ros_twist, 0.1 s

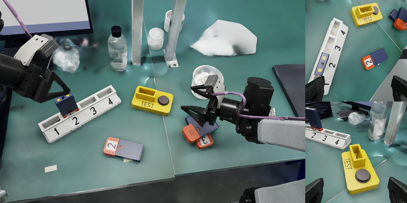R 328 -217 131, 57 78 -28, 81 -59 -1, 72. L 334 140 248, 18 -59 -79, -68 -65 34, 74. Camera -1 -1 707, 49 -15 -86, -16 -98 8

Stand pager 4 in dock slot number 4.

right_twist: {linear: {x: 0.000, y: 0.000, z: 0.000}, angular: {x: 0.00, y: 0.00, z: 0.00}}
right_gripper: {position: 0.072}
left_twist: {linear: {x: 0.072, y: 0.080, z: -0.127}, angular: {x: 0.13, y: -1.17, z: -0.67}}
left_gripper: {position: 0.075}
